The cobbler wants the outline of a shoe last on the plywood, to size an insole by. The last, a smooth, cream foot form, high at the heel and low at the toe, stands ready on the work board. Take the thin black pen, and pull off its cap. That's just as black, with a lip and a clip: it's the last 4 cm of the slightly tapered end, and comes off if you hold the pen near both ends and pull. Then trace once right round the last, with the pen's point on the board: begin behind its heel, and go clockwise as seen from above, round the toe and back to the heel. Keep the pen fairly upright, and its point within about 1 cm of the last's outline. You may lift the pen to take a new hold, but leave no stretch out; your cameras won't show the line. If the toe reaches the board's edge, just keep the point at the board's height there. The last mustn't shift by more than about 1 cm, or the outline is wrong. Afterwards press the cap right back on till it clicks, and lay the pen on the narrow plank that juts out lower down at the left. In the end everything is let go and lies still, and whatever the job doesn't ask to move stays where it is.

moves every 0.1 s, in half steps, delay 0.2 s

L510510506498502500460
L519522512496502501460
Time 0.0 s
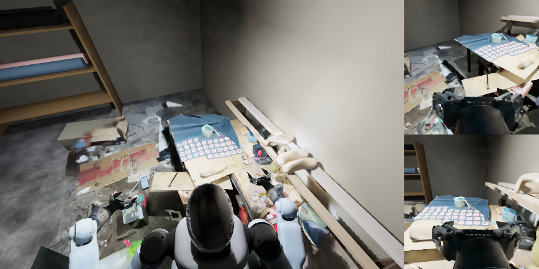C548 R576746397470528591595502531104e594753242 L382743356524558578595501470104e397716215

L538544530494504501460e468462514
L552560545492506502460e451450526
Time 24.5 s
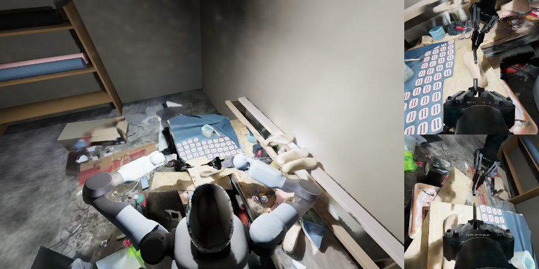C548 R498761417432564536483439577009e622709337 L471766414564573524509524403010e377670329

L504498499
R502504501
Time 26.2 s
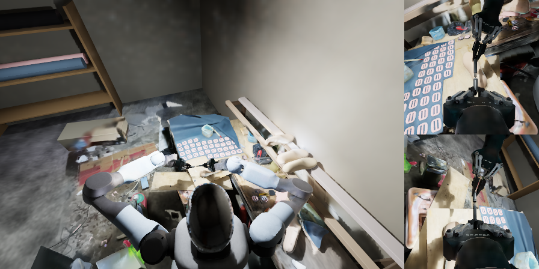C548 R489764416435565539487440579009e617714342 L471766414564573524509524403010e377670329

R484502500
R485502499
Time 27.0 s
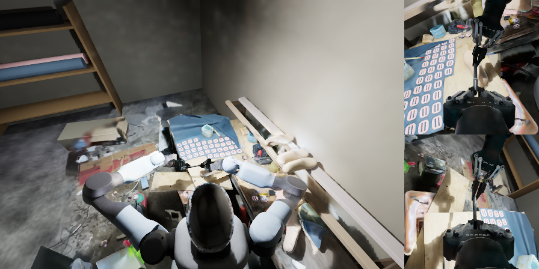C548 R484765417436566539488441579009e613716346 L470767414563573525510524403010e377670329

R486496493 L513494493
R488496493 L515494492
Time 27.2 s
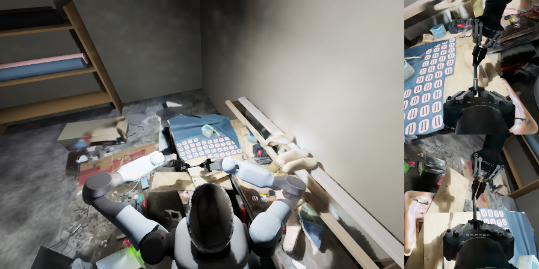C548 R483766417436566539488441579009e613716346 L469767415563574525510524403010e377670329

R494494493 L515494492
R502494493 L515494492
R509492494 L513494493
R511494495 L511496493
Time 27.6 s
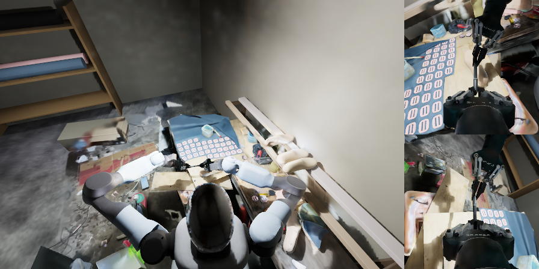C548 R484765417436566539488440579009e613716346 L470767414563573525510524403010e377670328

R507496496 L505498497
R501496498
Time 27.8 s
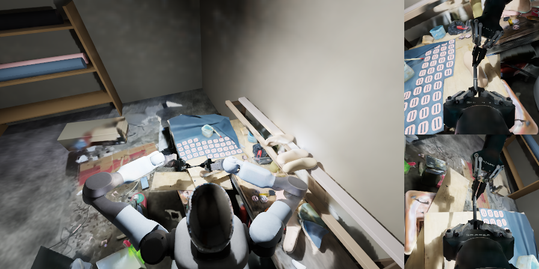C548 R485765416435565539487440579009e614716345 L471766414564573525510524403010e377670329

hold
hold
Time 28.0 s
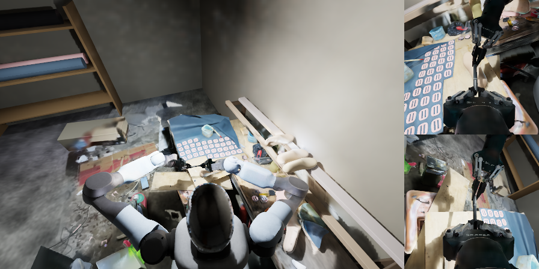C548 R485765416435565539487440579009e614715344 L471766414564573524509524403010e377670329

R500498498500500500533
R500498498500500500533
R500498500500500500527 L496502501
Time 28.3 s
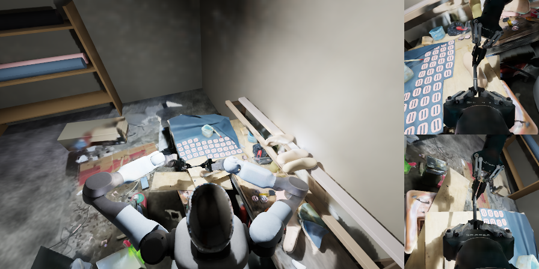C548 R485765416435565539487440579011e614715344 L472766414564573524509524403010e377670329

R500500502500500500509 L495502503
L495502503
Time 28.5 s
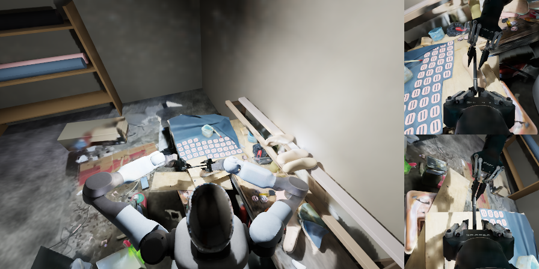C548 R485764416435565539487440579036e614715344 L472766413565573524509524403010e377670329

L495502503
L497502503
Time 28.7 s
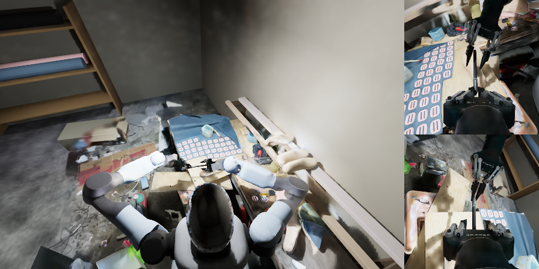C548 R485764416435565539487440579040e614715344 L472766413565573524509524403010e377670329

L497502503
R507492496 L497500503
R515484492
R535464481 L484502502
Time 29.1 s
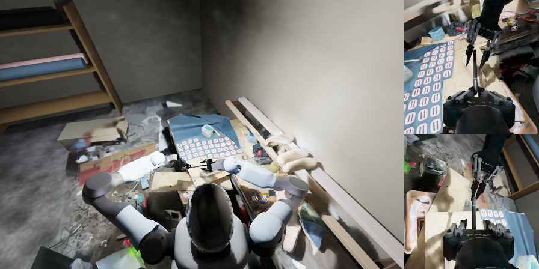C548 R485764416435565539487440579040e615715344 L472766413564573524509524403010e377670329

R547448472502500500500 L471504501500498500491
R552442469 L440516500
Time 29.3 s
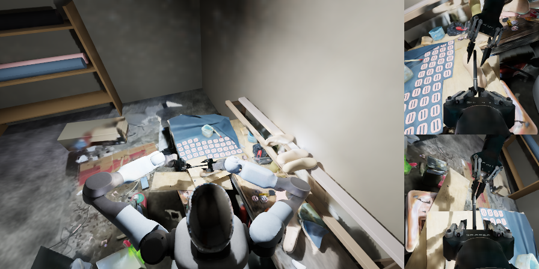C548 R488762415435566538487441580040e617714342 L471766413564573524509524403010e377670328

R549442466 L419524497
R535458473 L388542496496494501491
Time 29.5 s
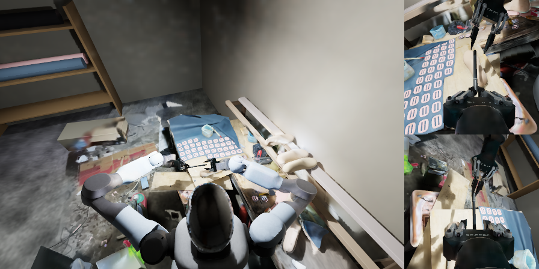C548 R493757412435566539487440579040e621711338 L467767413564573524510524403010e375671327

R521472483 L377556492492492502491
R507490488 L373566493485486506491
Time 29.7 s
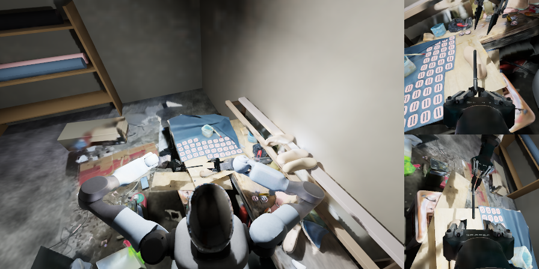C548 R498752409435566539487440579040e625708334 L458769413564573525510524403010e373673323

R501494498 L379568494479482507491
L386572494479480505491e493528498
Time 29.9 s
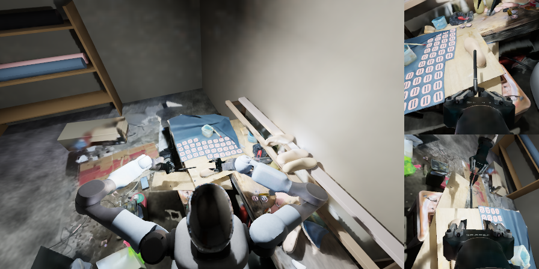C548 R500750408435565539487440579040e626707332 L446775412563574524513521403010e371675320

L385580493477478508491e497534505
L393592493479480507491
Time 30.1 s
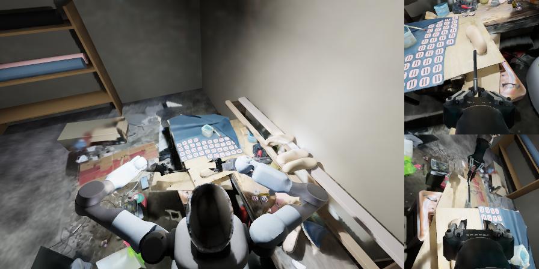C548 R500750407435565539487440579040e626706331 L434782412559577522518514403010e370677320

L402596495481482505491
L422610492486490503491
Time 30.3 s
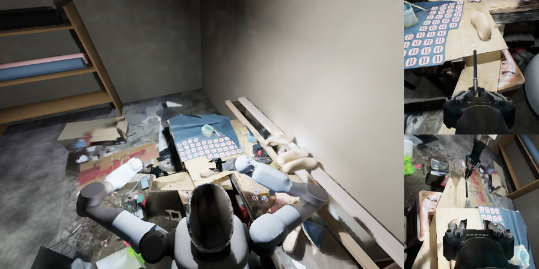C548 R500750407435565539487440579040e626706331 L422790411556581520526507404010e370680320

L437616493495496503491
L467598491
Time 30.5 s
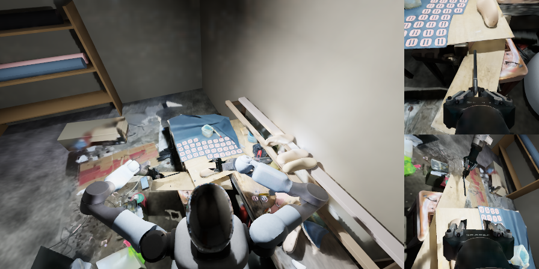C548 R500750407435565539487440579040e626706331 L413800411554582519531502405010e371684324

L486574495498500500491
L502542501
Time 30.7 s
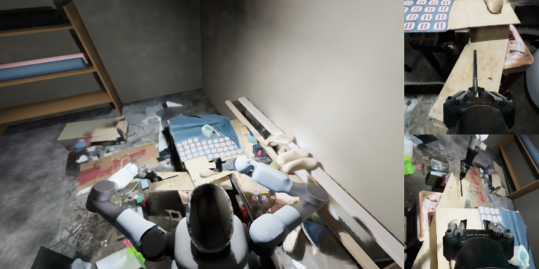C548 R500750407435565539487440579040e626706331 L408811410553583518531501405010e373689328

L503526503
Re502488500 L503510503
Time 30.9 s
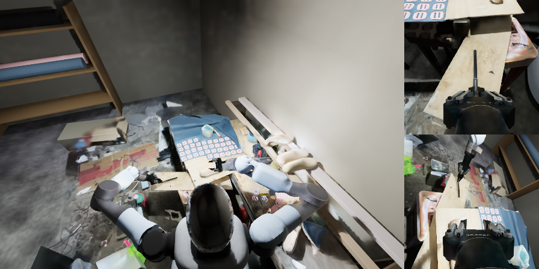C548 R500750407435565539487440579040e626706331 L407817410553583517531500405010e374693330

Re502488500 L504506499
hold
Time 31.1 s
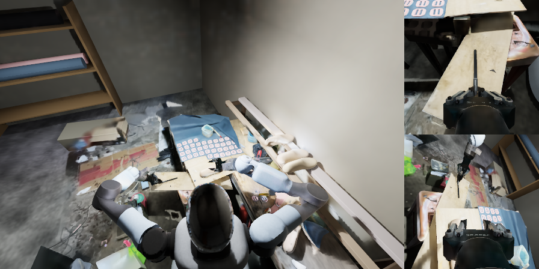C548 R500750407435565539487440579040e626706331 L407819410553583518531500405010e375694331

hold
hold
